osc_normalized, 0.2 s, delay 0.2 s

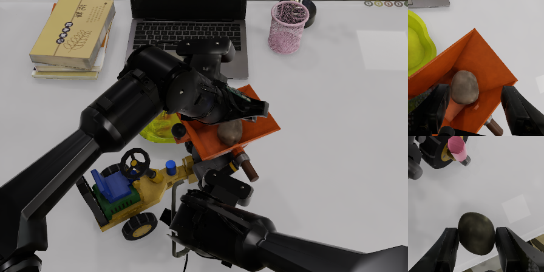R 246 -56 57, 23 -10 -97, -46 -89 -2, 38. L 408 -83 199, 40 -42 -81, -35 -89 29, 53. Camera 6 -37 726, 56 -1 -83, -1 -100 0

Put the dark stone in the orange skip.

[0.000, 0.000, 0.000, 0.000, 0.000, 0.000, 1.00, 0.026, -0.050, 0.065, -0.029, -0.021, -0.002, -0.99]
